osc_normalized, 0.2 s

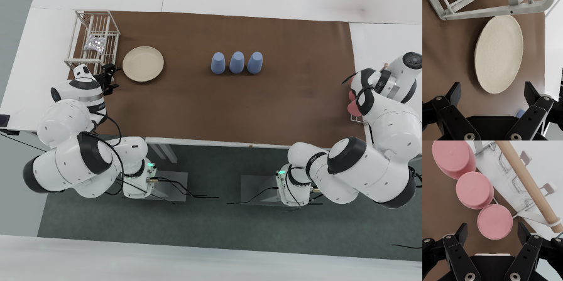R 336 -685 169, 13 -19 -97, -68 -73 5, 78. L 407 500 125, 67 -35 -65, 58 -29 76, 87. Camera -222 12 1168, 30 1 -95, 5 -100 0

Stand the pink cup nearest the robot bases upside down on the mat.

[0.003, -0.008, -0.032, 0.000, 0.000, 0.000, -0.78, 0.000, 0.000, 0.000, 0.000, 0.000, 0.000, -1.00]
